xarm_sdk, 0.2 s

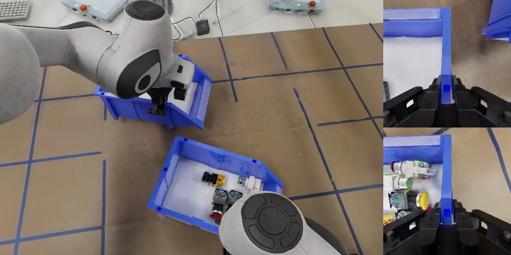R 150 -101 143, 0 -1 -100, -89 46 -1, 14. L 516 23 163, 0 0 -100, -94 35 0, 14. Camera 130 5 777, 45 -8 -89, -15 -99 2
right.set_servo_cartesian([150.3, -101.3, 142.6, -179.7, -0.3, -117.5])
right.set_gripper_position(138)
left.set_servo_cartesian([515.8, 23.0, 162.5, 180.0, -0.1, -110.3])
left.set_gripper_position(136)

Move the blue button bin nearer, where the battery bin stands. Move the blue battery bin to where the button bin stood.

right.set_servo_cartesian([140.7, -93.2, 137.4, -179.5, -0.3, -117.7])
right.set_gripper_position(4)
left.set_servo_cartesian([508.8, -8.5, 154.7, 180.1, 0.2, -110.3])
left.set_gripper_position(4)
